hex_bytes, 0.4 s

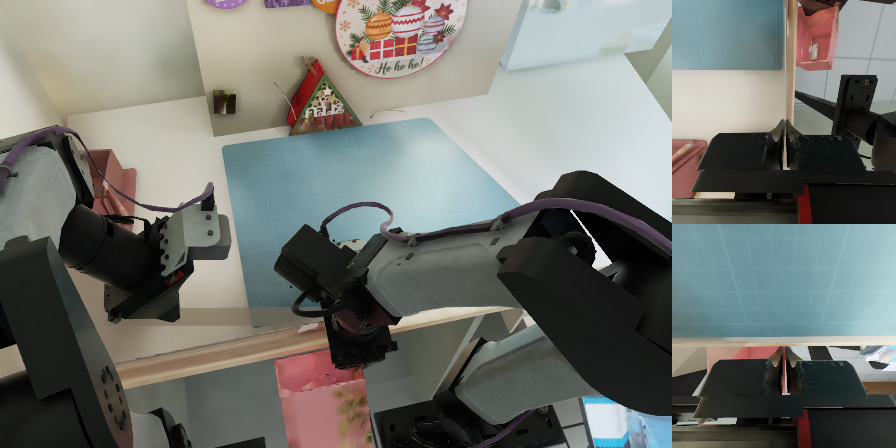R 38 742 254, -4 98 19, 98 0 21, 3. L -178 623 272, 56 83 0, 22 -15 -96, 1. Camera 706, 1 85 53, 100 -2 0

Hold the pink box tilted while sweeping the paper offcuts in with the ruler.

8018BC7E97FA7B97E8FFF7C680D89785B93E851FFF
